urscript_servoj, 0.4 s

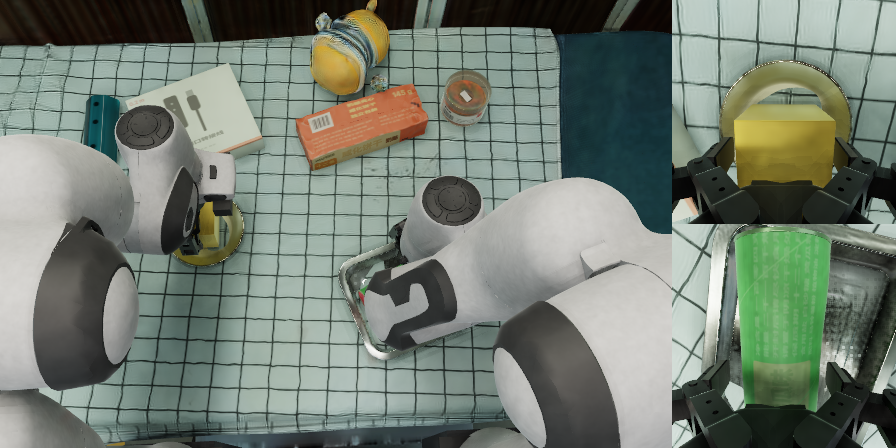R joints 13 2 5 -168 2 171 31, 312 -150 35, 0 1 -100, -87 -50 0, 85. L joints -2 10 -3 -152 2 162 37, 418 209 44, 0 0 -100, -100 -2 0, 85. Camera 20 -5 1107, 34 -1 -94, -4 -100 0
servoj([0.2192, 0.0408, 0.0881, -2.9399, 0.0344, 2.9818, 0.5424]) # right
rq_move(0) # right
servoj([-0.0364, 0.1751, -0.0573, -2.6562, 0.0383, 2.8286, 0.6443]) # left
rq_move(0) # left

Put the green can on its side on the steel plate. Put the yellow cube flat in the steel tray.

servoj([0.2266, 0.0794, 0.0612, -2.9269, -0.0332, 3.0031, 0.5895]) # right
rq_move(120) # right
servoj([-0.0367, 0.1956, -0.0558, -2.6479, 0.0420, 2.8400, 0.6420]) # left
rq_move(120) # left
